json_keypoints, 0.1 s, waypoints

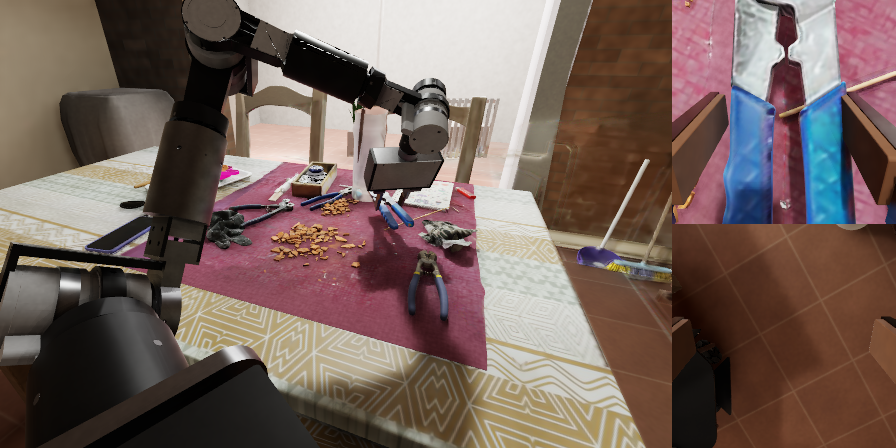R 333 -530 157, 29 4 -96, 1 -100 -4, 74. L 649 492 75, 25 42 -87, 86 -51 0, 49. Base. Head 50 28. Camera 105 38 387, 57 68 -46, 77 -64 0
{"right": {"points": [298.2, -535.0, 271.5, 332.4, -483.2, 158.6, 332.9, -577.1, 154.8]}, "left": {"points": [618.8, 441.2, 179.5, 678.5, 474.3, 74.8, 618.6, 509.4, 74.8]}, "base": [0.0, 0.0, 0.000], "head": [0.874, 0.487]}

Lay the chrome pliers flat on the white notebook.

{"right": {"points": [298.1, -535.1, 271.3, 332.4, -483.3, 158.4, 332.9, -577.2, 154.6]}, "left": {"points": [689.8, 449.2, 187.1, 738.8, 478.6, 80.6, 718.1, 497.8, 80.1]}, "head": [0.868, 0.487]}
